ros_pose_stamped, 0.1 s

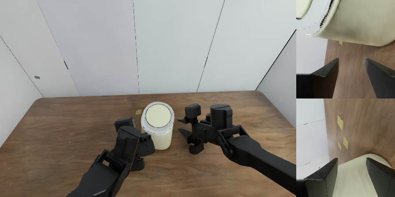R 401 -111 80, 68 52 -51, -54 -11 -84, 39. L 363 78 88, 83 -18 -52, -55 -17 -82, 38. Camera 58 43 574, 72 -5 -69, -7 -100 -1
right_pose: {position: {x: 0.4013, y: -0.1111, z: 0.0800}, orientation: {x: -0.726, y: 0.476, z: -0.164, w: 0.469}}
right_gripper: {position: 0.0393}
left_pose: {position: {x: 0.3628, y: 0.0775, z: 0.0877}, orientation: {x: -0.639, y: 0.594, z: -0.419, w: 0.252}}
left_gripper: {position: 0.0382}

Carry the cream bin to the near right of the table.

right_pose: {position: {x: 0.4013, y: -0.1111, z: 0.0799}, orientation: {x: -0.726, y: 0.475, z: -0.163, w: 0.469}}
right_gripper: {position: 0.0395}
left_pose: {position: {x: 0.3629, y: 0.0776, z: 0.0836}, orientation: {x: -0.640, y: 0.589, z: -0.424, w: 0.252}}
left_gripper: {position: 0.0383}
